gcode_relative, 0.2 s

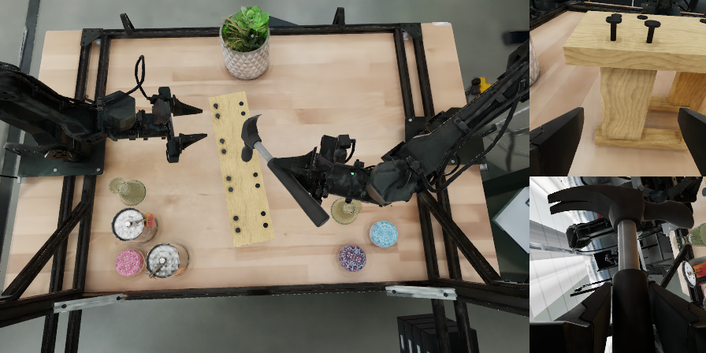R -126 -49 271, 28 96 -10, -26 -3 -97, 25. L 43 133 92, 16 -93 -33, -98 -19 5, 63. Camera -277 -15 809, 24 -1 -97, -3 -100 0

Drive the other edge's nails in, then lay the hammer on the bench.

T1 G91 G1 X14.8 Y8.2 Z1.0 A0.4 B-2.4 C-3.2 S0.0
T2 G91 G1 X-2.9 Y2.9 Z10.0 A-2.6 B2.6 C1.7 S64.1
